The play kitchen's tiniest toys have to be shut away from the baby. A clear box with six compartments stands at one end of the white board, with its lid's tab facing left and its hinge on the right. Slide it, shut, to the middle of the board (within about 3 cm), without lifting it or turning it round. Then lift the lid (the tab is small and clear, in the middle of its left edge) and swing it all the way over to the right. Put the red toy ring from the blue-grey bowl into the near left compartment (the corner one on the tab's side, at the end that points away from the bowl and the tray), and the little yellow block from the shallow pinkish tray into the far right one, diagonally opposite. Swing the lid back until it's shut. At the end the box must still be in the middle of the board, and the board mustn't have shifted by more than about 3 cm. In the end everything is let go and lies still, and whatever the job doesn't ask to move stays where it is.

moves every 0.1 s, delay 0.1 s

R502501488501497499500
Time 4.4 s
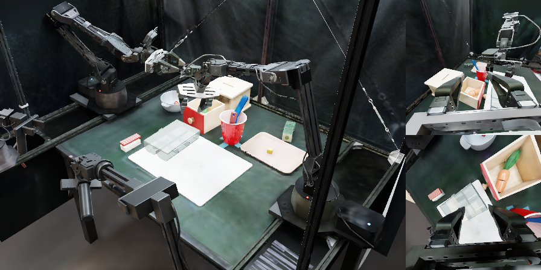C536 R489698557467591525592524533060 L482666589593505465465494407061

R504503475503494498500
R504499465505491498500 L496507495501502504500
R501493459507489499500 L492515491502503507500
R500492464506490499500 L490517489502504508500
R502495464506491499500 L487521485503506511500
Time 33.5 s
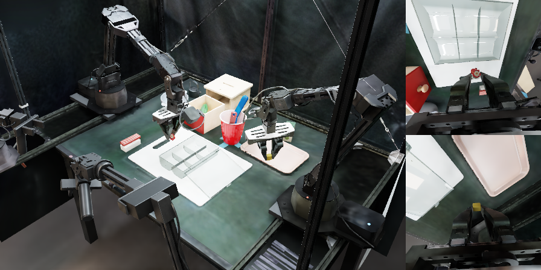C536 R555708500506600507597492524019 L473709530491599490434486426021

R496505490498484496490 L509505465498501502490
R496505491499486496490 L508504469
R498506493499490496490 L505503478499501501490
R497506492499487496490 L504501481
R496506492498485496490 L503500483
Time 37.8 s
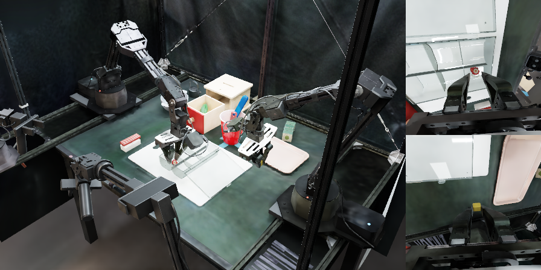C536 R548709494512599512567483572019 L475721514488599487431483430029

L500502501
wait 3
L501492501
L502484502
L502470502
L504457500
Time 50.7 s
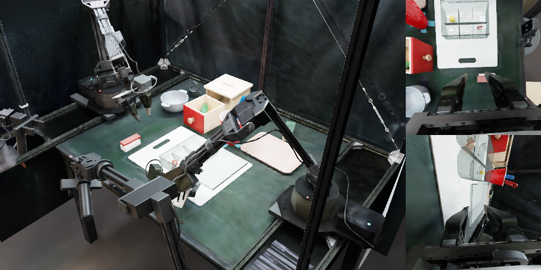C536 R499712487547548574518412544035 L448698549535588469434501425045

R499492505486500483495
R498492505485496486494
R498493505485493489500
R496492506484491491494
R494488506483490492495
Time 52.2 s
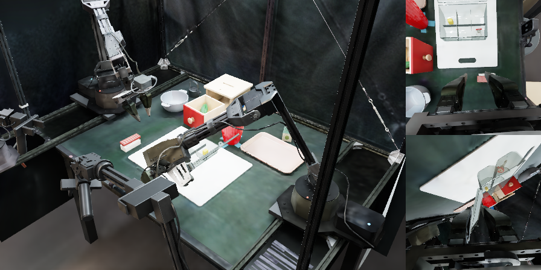C536 R492705492544564563446462575022 L448698549535588469434501425045

R491490510490486490500
R491491510490485490500
R491491511490485490500
R492492511491485490500
R493493512491486490500
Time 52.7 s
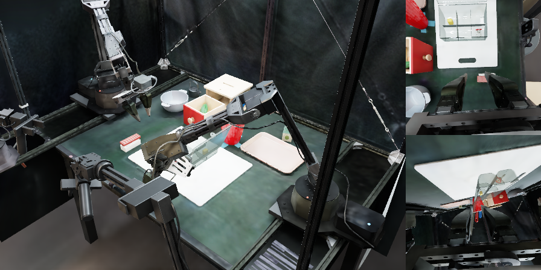C536 R488703495541566563424486564022 L448698549535588469434501425045

R494494511491486489500
R494494511491486488500
R495495511492486488500
R496497512492486488500
R497498511491485487500
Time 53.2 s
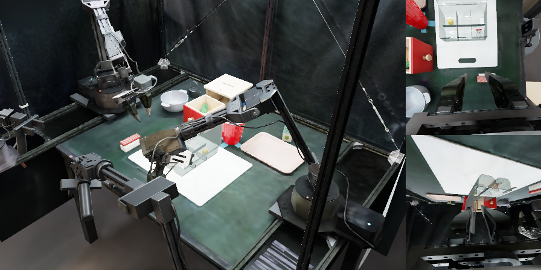C536 R485701498538566564410511542022 L448698549535588469434501425045

R497499512491485487500
R496500511491485487500
R495501513492486487505
R495502515492486486505
R495505517492486485506
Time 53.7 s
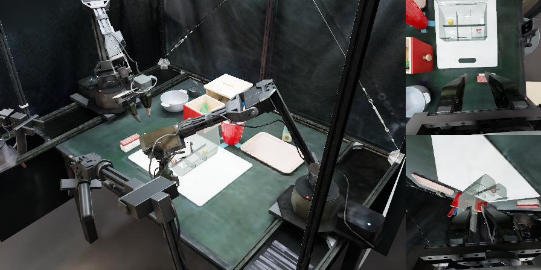C536 R484701501537566565408532520025 L448698549535588469434501425045

R495506517492486485500
R494508516492487485505
R493508516491487485500
R492510515490487485505
R493510514490487485500
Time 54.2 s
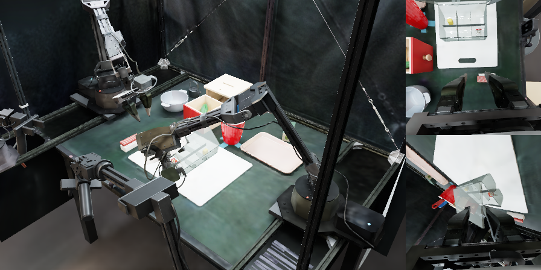C536 R480704507538565565418556492033 L448698549535588469434501425045

R494512514490487485505
R493513514491487486500
R494512512492488487505
R494511510492489488500
R493508504495493493500
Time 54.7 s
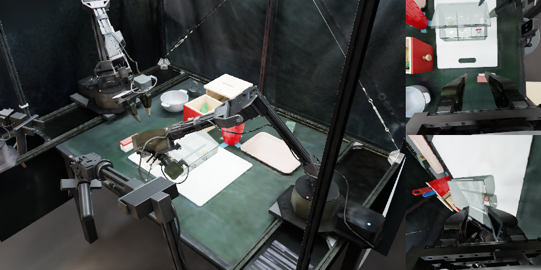C536 R478709511539565565433569472039 L448698549535588469434501425045

R492504499497497497500
R492501495
R492500492
R492498490
R491495488
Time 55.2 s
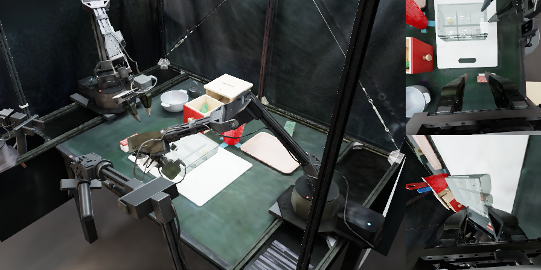C536 R474710510540565565436570468040 L448698549535588469434501425045

R493484485498499499509
R494473483498499499509
R495468483499498499511
R495466484499499500506
R496473490
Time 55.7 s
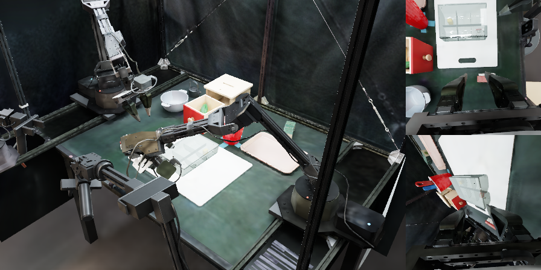C536 R472704504541564564438572468053 L448698549535588469434501425045

R498481496
R499488500
R499489500
R499489500
R499489500
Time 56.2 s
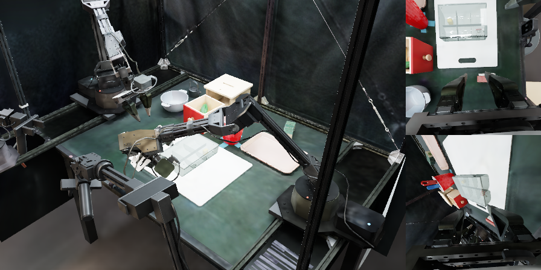C536 R471700502541564564438572468054 L448698549535588469434501425045

R499492501
R499497500
R500499501
hold
hold
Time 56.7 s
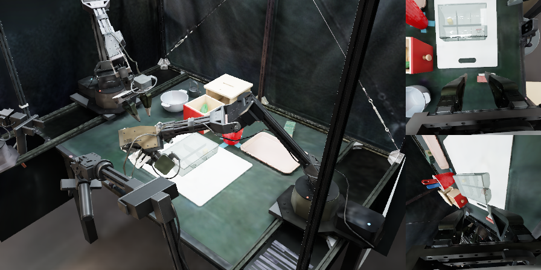C536 R471698502540565564438571467054 L448698549535588469434501425045

hold
hold
hold
hold
hold
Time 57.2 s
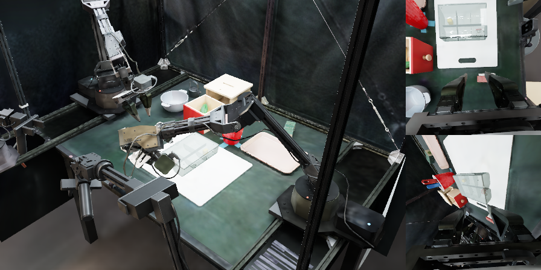C536 R471698502540565564438571467054 L448698549535588469434501425045

hold
hold
hold
hold
hold
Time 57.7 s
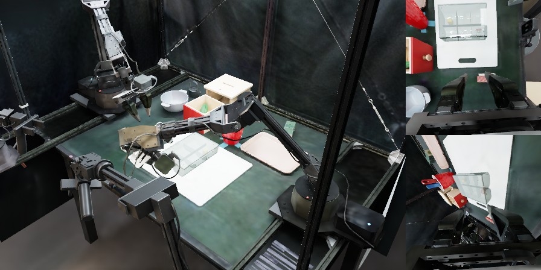C536 R471698502540565564438571467054 L448698549535588469434501425045

done
